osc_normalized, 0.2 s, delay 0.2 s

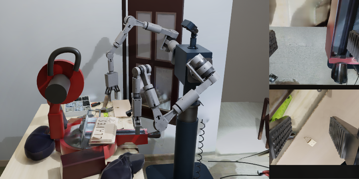R 476 -193 74, -3 3 -100, -80 -60 0, 49. L 371 431 137, -1 0 -100, 0 -100 0, 81. Camera 520 1711 838, -10 -93 -34, -99 11 0

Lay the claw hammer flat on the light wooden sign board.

[0.110, -0.094, 0.024, -0.019, -0.016, -0.380, -0.29, 0.000, 0.000, 0.000, 0.000, 0.000, 0.000, -1.00]
